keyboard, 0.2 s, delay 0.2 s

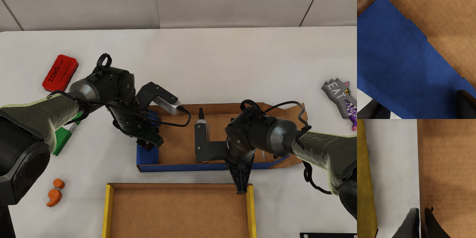R 111 813 237, 2 100 -1, -2 1 100, 3. L -105 812 303, 12 98 -13, 75 -17 -64, 54. Camera 857, -2 92 40, 100 2 0

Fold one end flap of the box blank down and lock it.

R> x3 L> f6 s2 q11 j1 x17
